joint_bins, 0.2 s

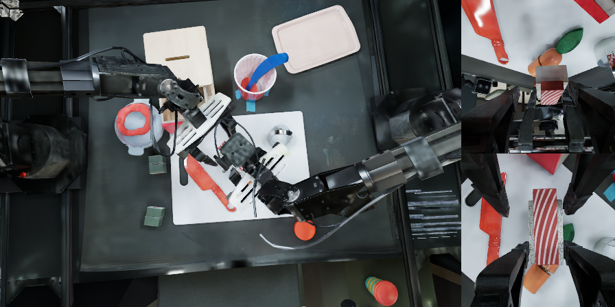R joints 21 16 11 -36 56 88, -67 -19 104, 40 35 -85, 68 -73 1, 36. L joints 9 9 19 -40 47 -100, -38 20 116, -43 -37 -83, 68 -74 -2, 57. Camera -119 9 706, 13 -1 -99, -7 -100 0

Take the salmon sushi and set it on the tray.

136 115 141 130 137 142 0 129 120 126 156 148 122 231
